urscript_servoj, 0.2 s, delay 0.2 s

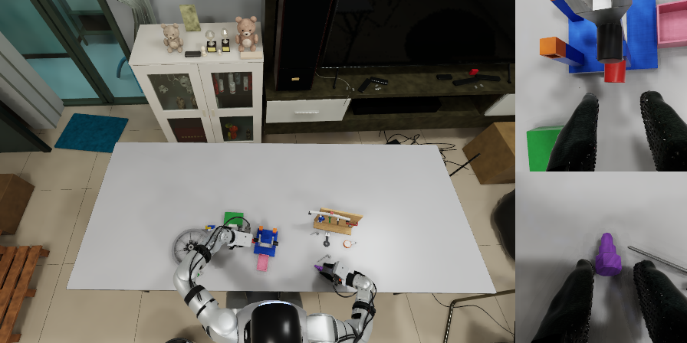R joints 14 -47 -3 34 21 -24 75, 206 -242 18, 43 74 -51, 86 -50 0, 28. L joints -70 55 -92 12 -33 -2 -41, 315 80 84, 11 -58 -81, -95 18 -26, 28. Camera 28 42 1169, 49 -1 -87, -1 -100 0
servoj([0.2455, -0.8201, -0.0595, 0.5914, 0.3635, -0.4221, 1.3004]) # right
rq_move(164) # right
servoj([-1.2172, 0.9678, -1.6025, 0.2175, -0.5723, -0.0265, -0.7237]) # left
rq_move(163) # left

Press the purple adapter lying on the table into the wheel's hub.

servoj([0.2108, -0.7859, -0.0313, 0.6166, 0.3329, -0.4360, 1.2912]) # right
rq_move(175) # right
rq_move(161) # left
